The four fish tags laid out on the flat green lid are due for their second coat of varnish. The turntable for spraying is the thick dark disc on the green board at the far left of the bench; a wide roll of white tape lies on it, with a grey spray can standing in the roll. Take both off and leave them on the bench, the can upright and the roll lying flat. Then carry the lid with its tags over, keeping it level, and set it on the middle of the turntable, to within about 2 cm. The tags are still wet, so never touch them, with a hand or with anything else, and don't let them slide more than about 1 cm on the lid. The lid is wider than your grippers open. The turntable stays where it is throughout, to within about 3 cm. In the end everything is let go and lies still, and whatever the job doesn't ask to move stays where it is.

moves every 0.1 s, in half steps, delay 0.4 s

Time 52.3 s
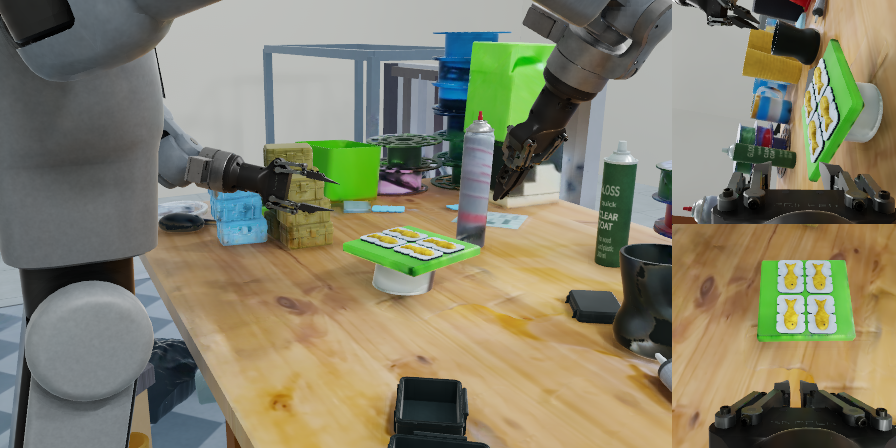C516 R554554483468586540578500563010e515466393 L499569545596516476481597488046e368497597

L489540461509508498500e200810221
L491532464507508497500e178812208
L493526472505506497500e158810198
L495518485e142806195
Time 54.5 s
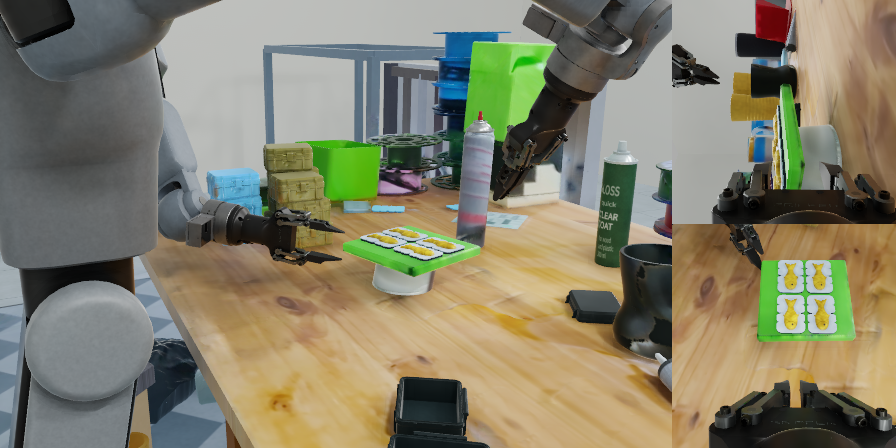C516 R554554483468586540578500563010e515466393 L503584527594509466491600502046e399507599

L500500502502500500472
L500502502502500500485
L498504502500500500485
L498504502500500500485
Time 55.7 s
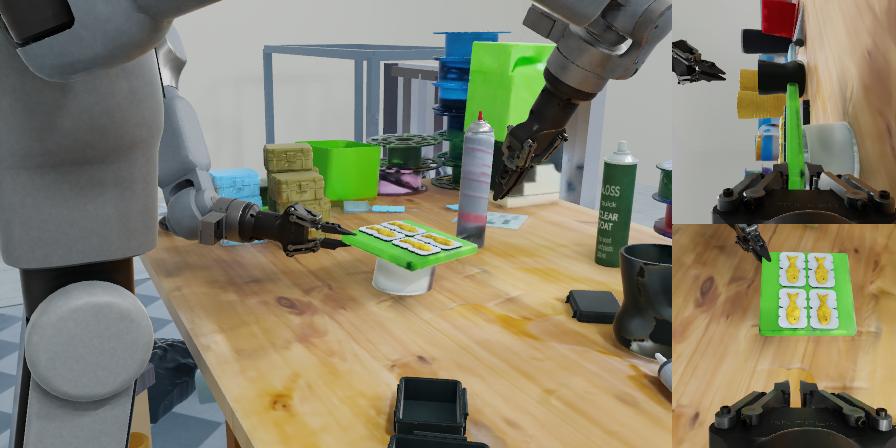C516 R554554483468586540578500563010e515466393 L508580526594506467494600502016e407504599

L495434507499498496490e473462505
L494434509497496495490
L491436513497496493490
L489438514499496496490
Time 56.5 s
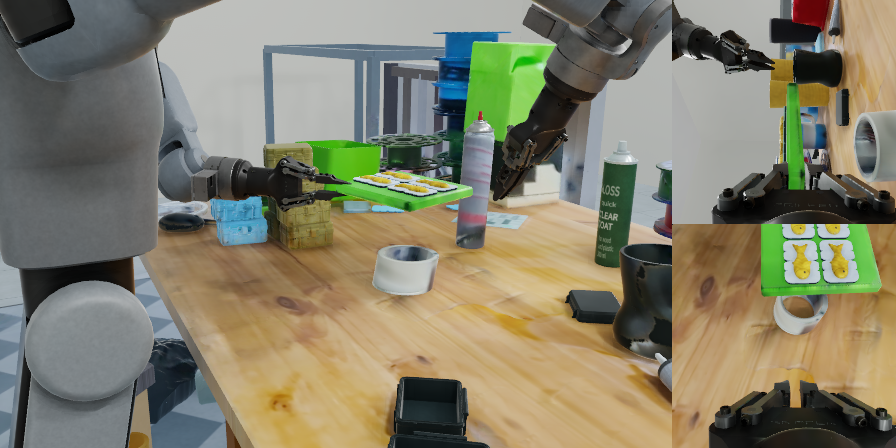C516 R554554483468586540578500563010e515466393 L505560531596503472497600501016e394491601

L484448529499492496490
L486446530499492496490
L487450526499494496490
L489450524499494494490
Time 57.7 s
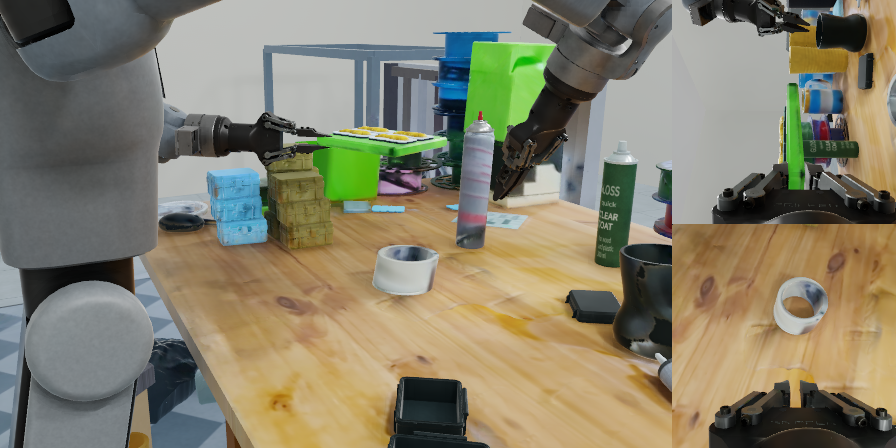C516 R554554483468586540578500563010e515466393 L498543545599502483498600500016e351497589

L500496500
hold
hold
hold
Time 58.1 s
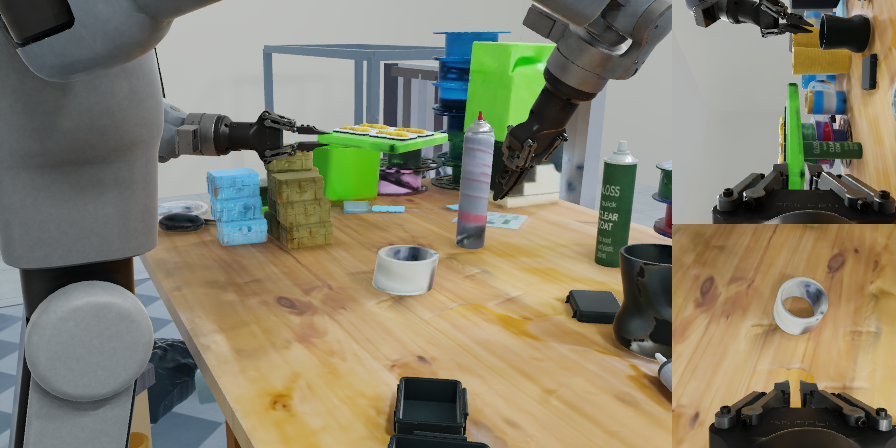C516 R554554483468586540578500563010e515466393 L498542545599501483499600500016e351497589

hold
L494498511500498500490
L490498520500496500490
L481498533500492500490
L473498542500490500490
L470498547500488500490
L470496547500488500490
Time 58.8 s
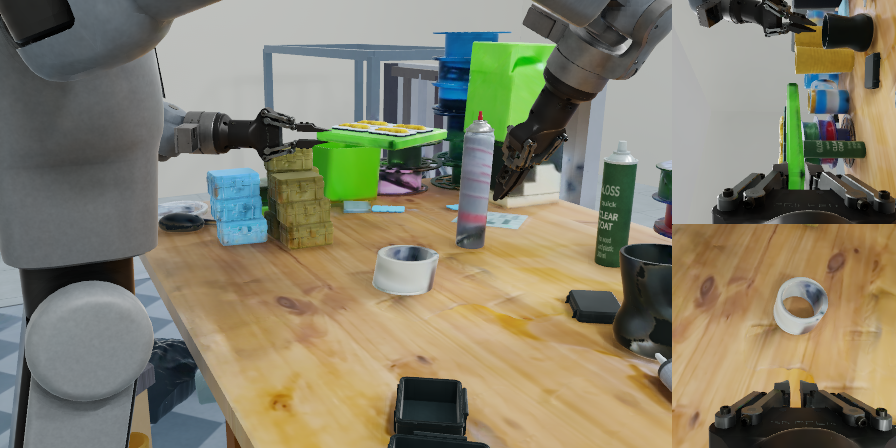C516 R554554483468586540578500563010e515466393 L497540547599500484500600500016e346498586

L468496547500490500490
L468498547500490500490
L468502549500488502490e455512448
L468504551500490502490e459512449
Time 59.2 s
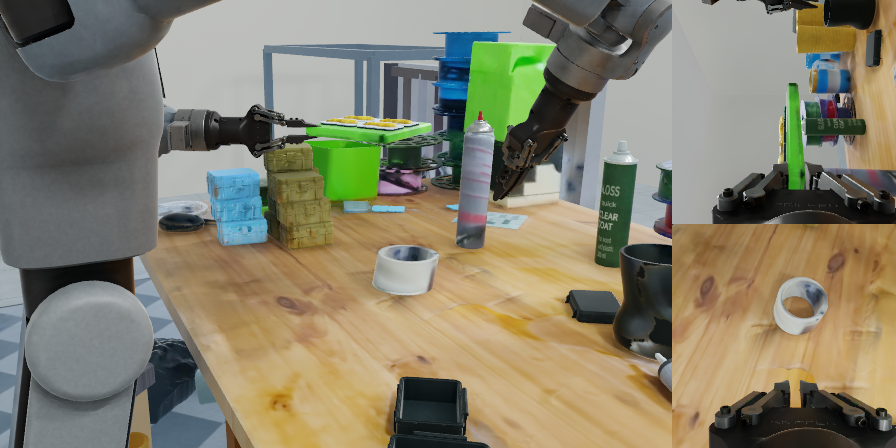C516 R554554483468586540578500563010e515466393 L491539557600499492501600500016e335502577

L470500551500490500490
L467504553500488502490
L466506550500490502490
L468506551500490502490
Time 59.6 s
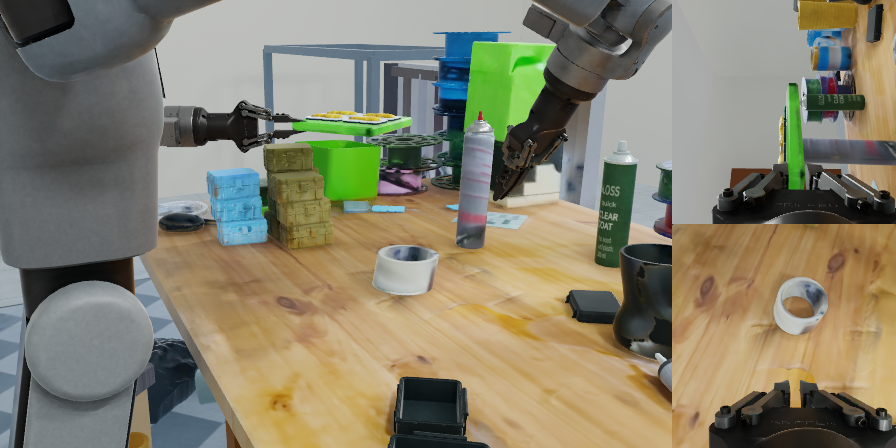C516 R554554483468586540578500563010e515466393 L485538566600499499501600500016e326504567

L467504553500490500490
L466504550500490500490
L465506552500490502490
L465506552498490502490
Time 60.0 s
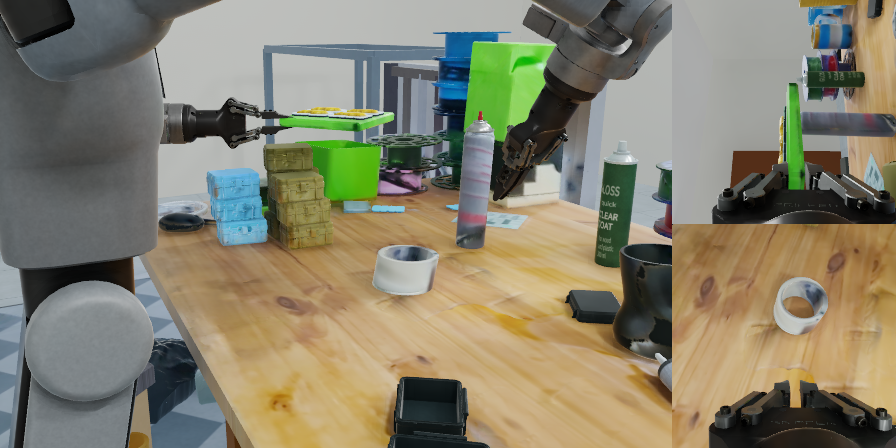C516 R554554483468586540578500563010e515466393 L479538576600499506500600501016e320504559

L467504553498490502490
L465504552500490500490e487506471
L465504552500490500490e487508471
L467504555500488502490
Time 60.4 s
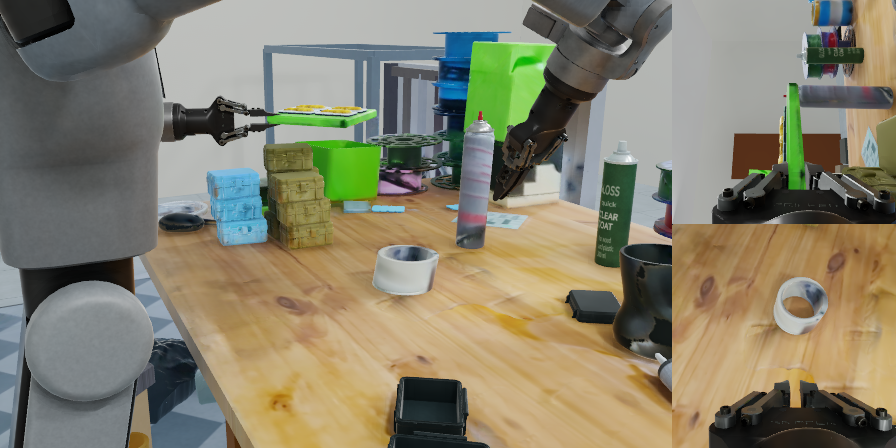C516 R554554483468586540578500563010e515466393 L472538586599499512501600501016e317504554

L467502553500490502490
L466504550500490500490
L465506554500490500490
L465504552498490502490
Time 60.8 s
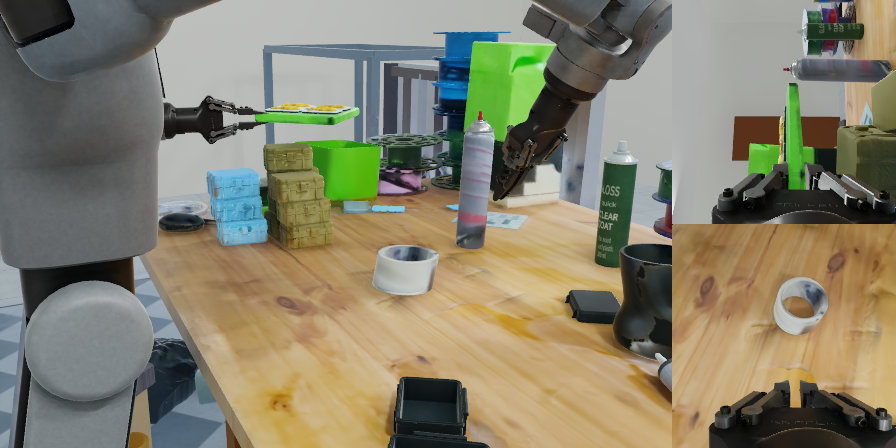C516 R554554483468586540578500563010e515466393 L466538595598499518501600501016e315504549

L463504554498488502490
L463506552500490500490
L466506550500490500490
L465502554500490502490
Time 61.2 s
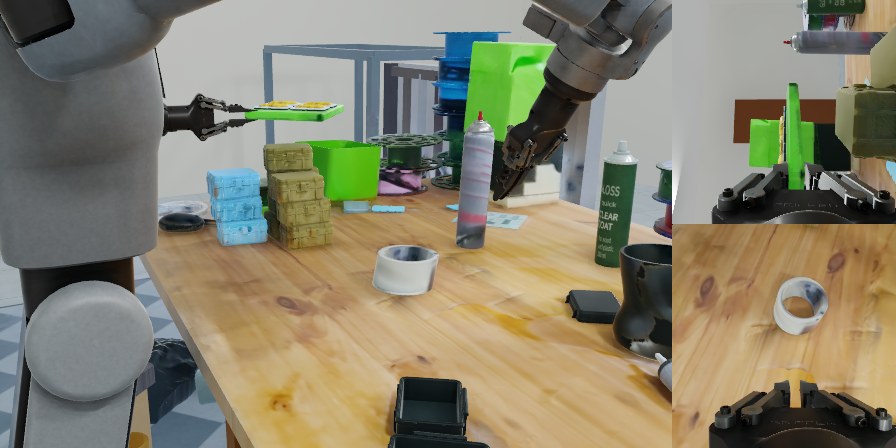C516 R554554483468586540578500563010e515466393 L460538605597499525501600501016e313504546

L465504552500490500490
L463510552500490500490e498514489
L464518550498490502490e500516492
L466522550498490502490
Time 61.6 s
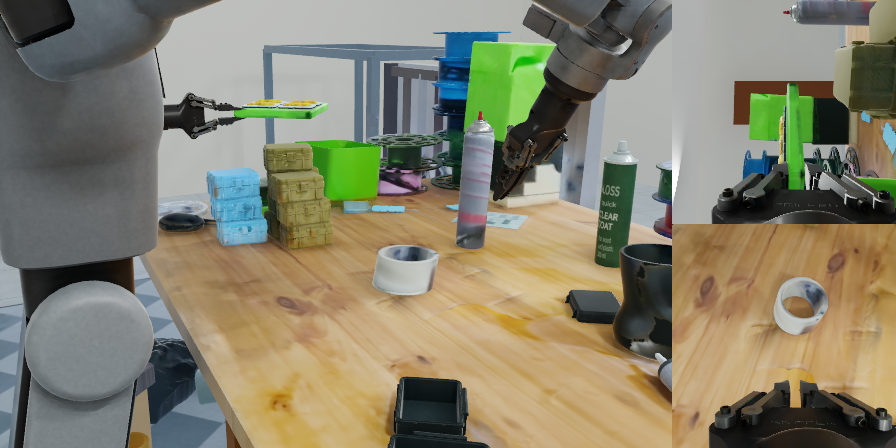C516 R554554483468586540578500563010e515466393 L452538616595499532500600501016e313504544

L469530545498492500490
L472538541498492500490
L477548534496494501490
L482552529
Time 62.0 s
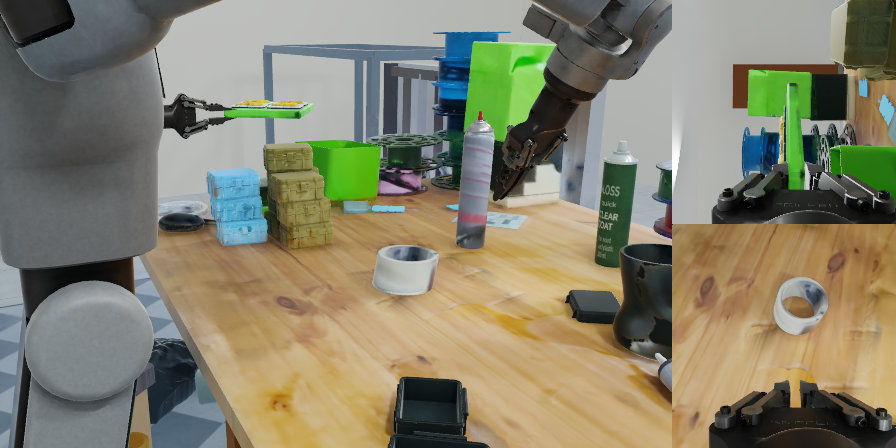C516 R554554483468586540578500563010e515466393 L446540625593500537500600501016e312506543

L486558520498498500490
L487560516
L489562512496498501490
L491560513
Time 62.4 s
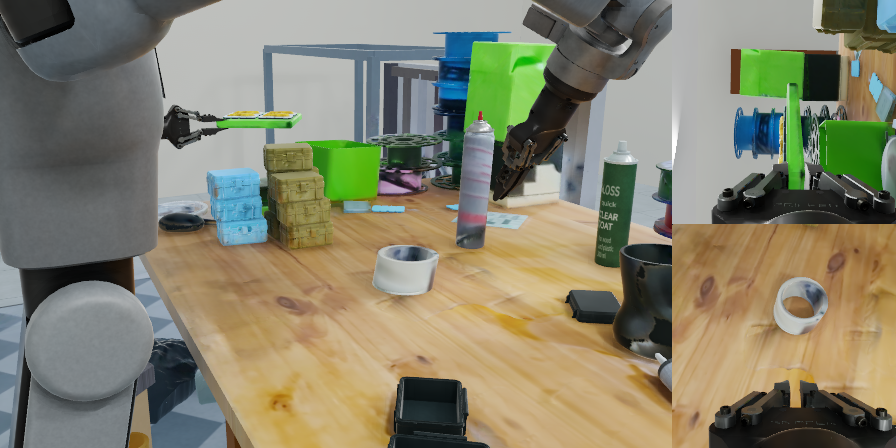C516 R554554483468586540578500563010e515466393 L441548632591500541500600499016e314508545

L494558509
L494554509496500499490
L495538507
L495530505e506520499
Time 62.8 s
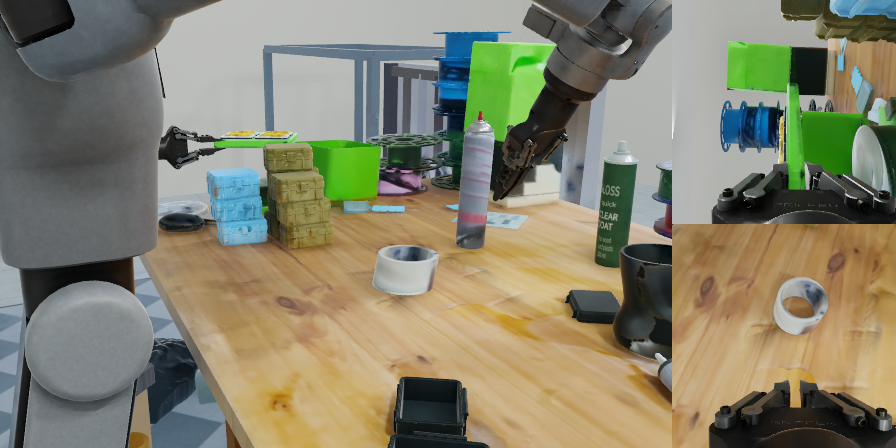C516 R554554483468586540578500563010e515466393 L439561635591501542500600498016e316513548

L497528504e506520499
L495526505
L495522505
L497518504
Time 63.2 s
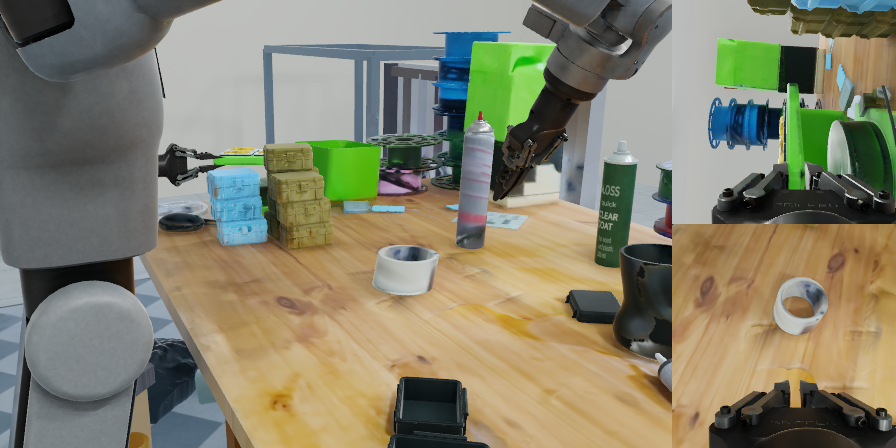C516 R554554483468586540578500563010e515466393 L438569636591501542501600496016e318517550

L500514502
L500512502
L500512502498500502490
L500512502
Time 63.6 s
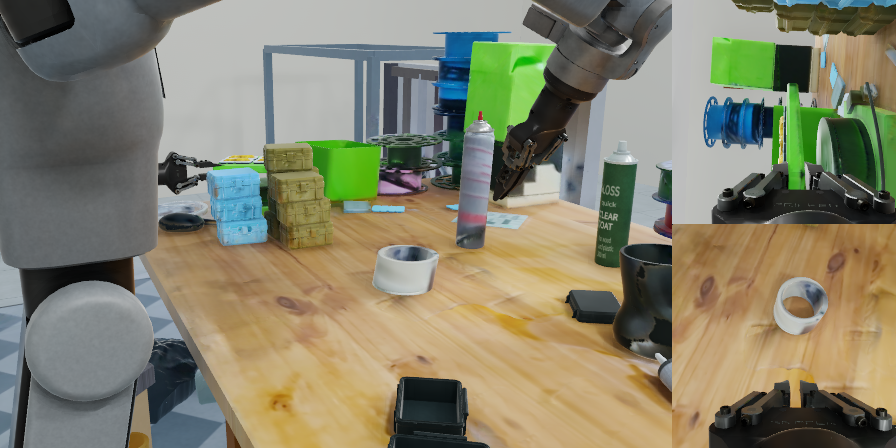C516 R554554483468586540578500563010e515466393 L437573637591501542501600496016e319520550

L500512500
L500510500
L500504500
hold
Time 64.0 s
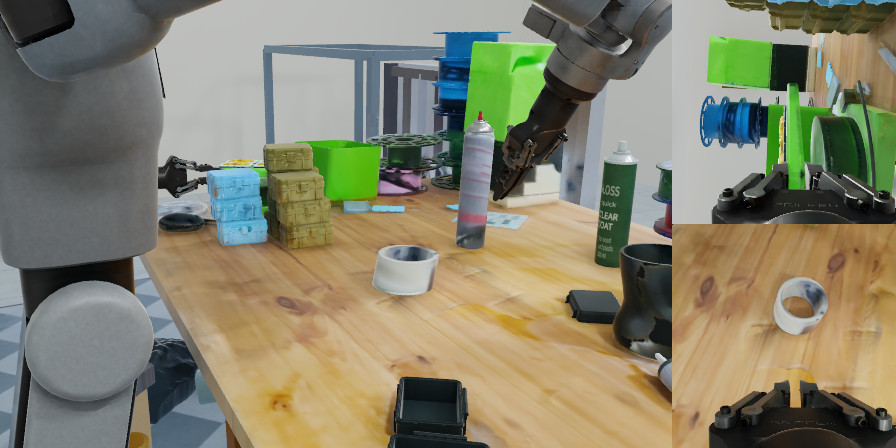C516 R554554483468586540578500563010e515466393 L437575637591501542500600496016e320521551

hold
hold
L500506500
L500510500
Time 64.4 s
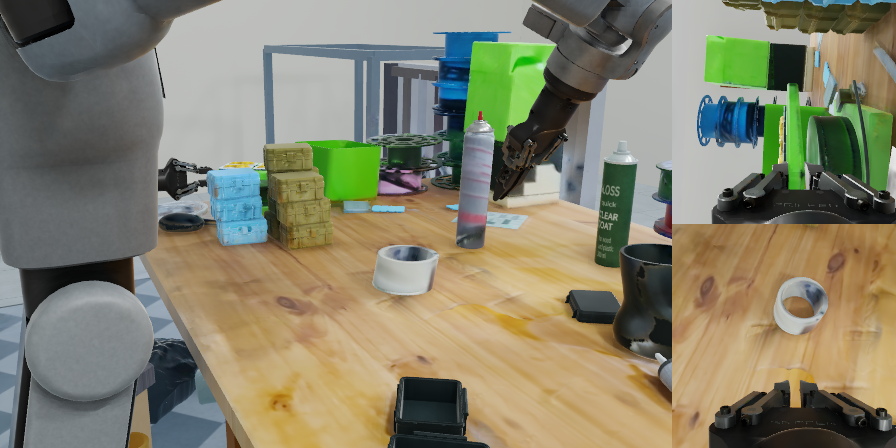C516 R554554483468586540578500563010e515466393 L437576637590502543500600495016e320521551

L500512502
L500508502
L500508500
L500510500
L500512500
L500510500
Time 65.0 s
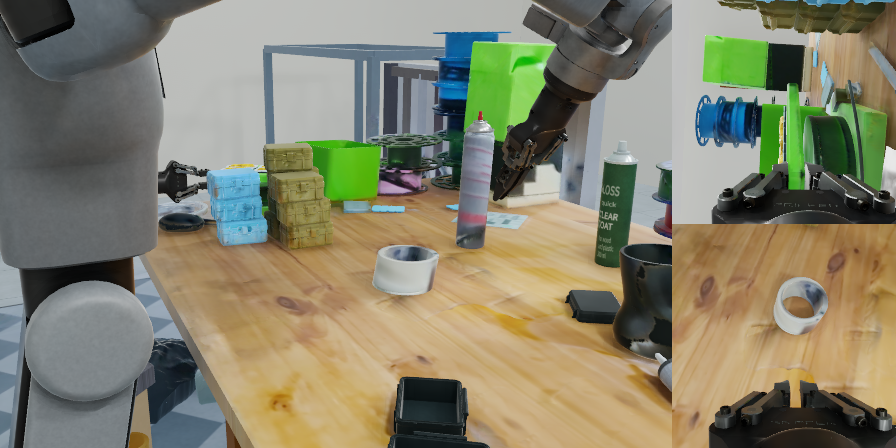C516 R554554483468586540578500563010e515466393 L437578637591502542500600495016e321522551

L500508500498500498490
L500510502
L500512502
L498510500
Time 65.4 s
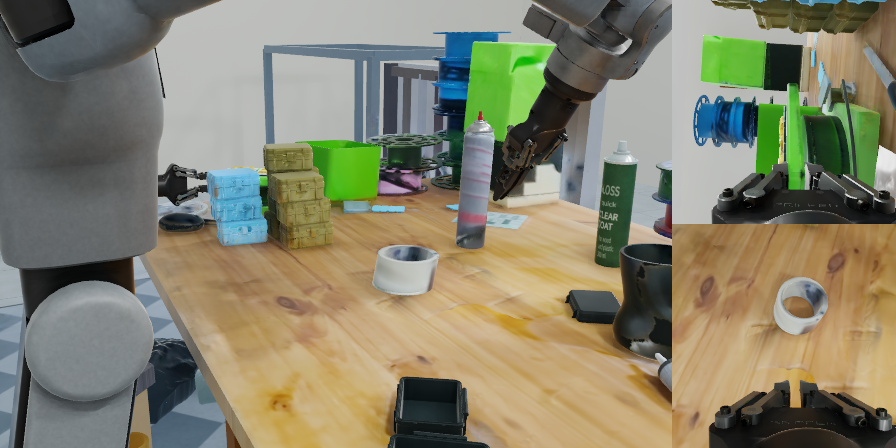C516 R554554483468586540578500563010e515466393 L437580637591502542500600495016e321523552

L498510500
L498514500
L498516500
L498516500
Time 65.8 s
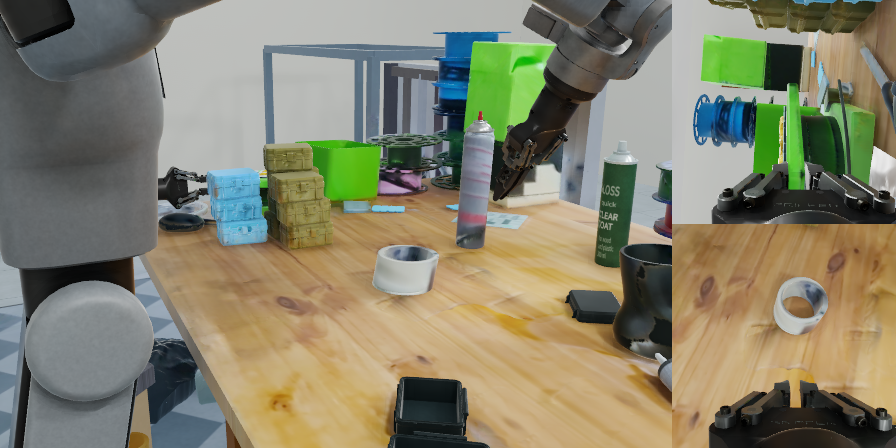C516 R554554483468586540578500563010e515466393 L437581637591501542502600495016e322524552

L500500500500500500490
hold
hold
hold
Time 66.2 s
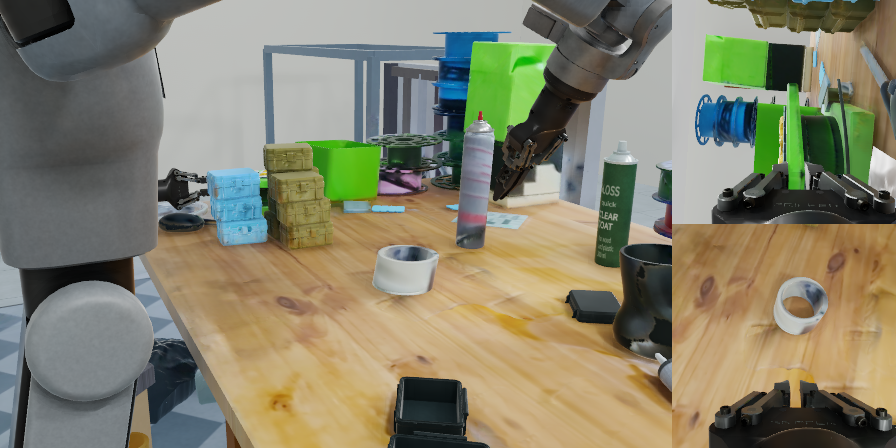C516 R554554483468586540578500563010e515466393 L438582638591499542503600495016e323525552

hold
L500502500500500500521
L500502500500500500521
L500502500500500500517
L500502500500500500505
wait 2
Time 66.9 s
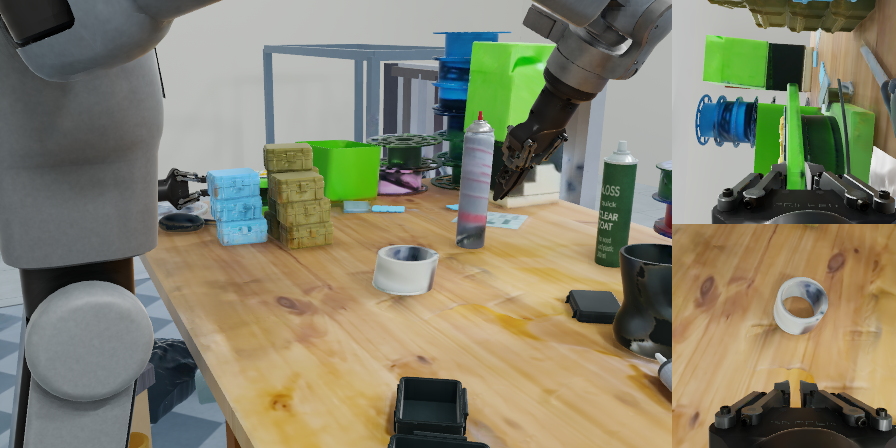C516 R554554483468586540578500563010e515466393 L438582638591499542503600495025e323525552

hold
L478502489
L457502479
L444482475
L446456475
L465430481
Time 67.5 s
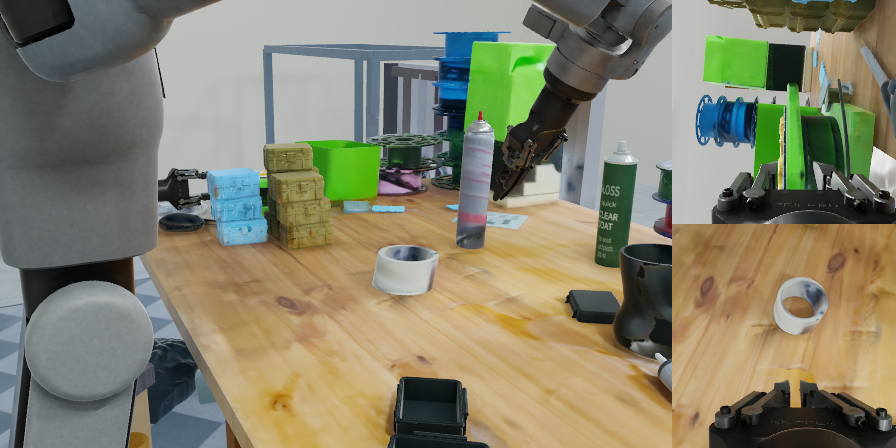C516 R554554483468586540578500563010e515466393 L437581637591499542503600496035e322525552

L482418486
L494422489
L494436489
L497466493
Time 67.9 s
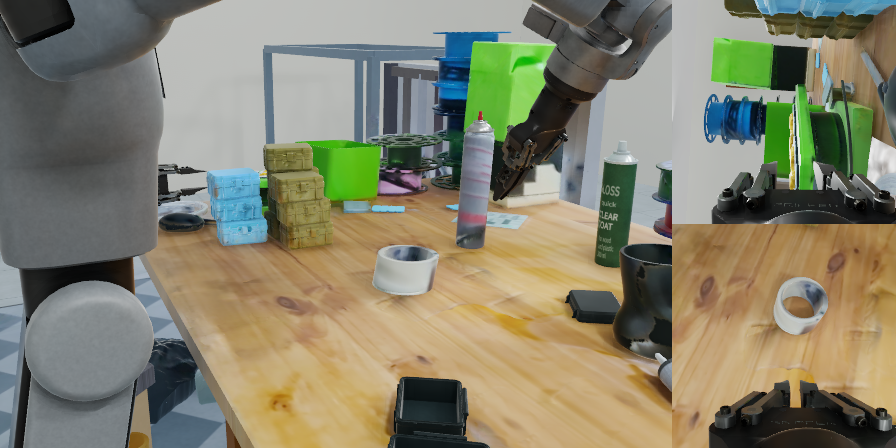C516 R554554483468586540578500563010e515466393 L426576633590500543503600495035e317518546

L503488496
hold
hold
hold
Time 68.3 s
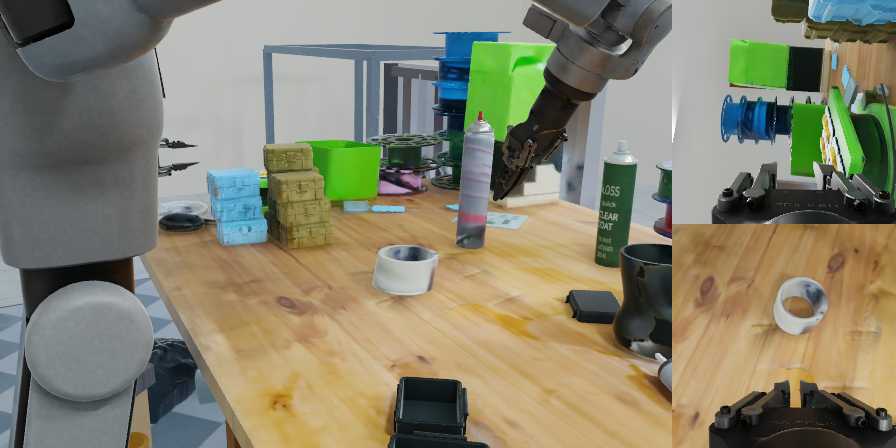C516 R554554483468586540578500563010e515466393 L424562631591499542503600496035e312509542

hold
hold
hold
hold
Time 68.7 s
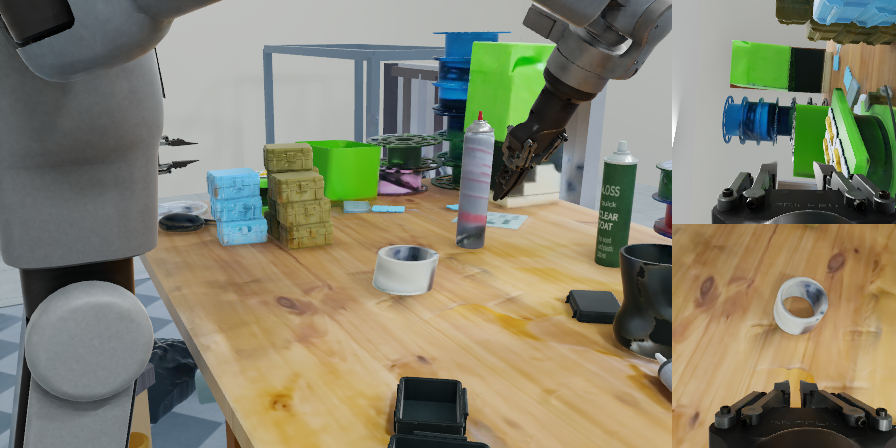C516 R554554483468586540578500563010e515466393 L424562631591499542503600495035e312508541

hold
hold
hold
hold
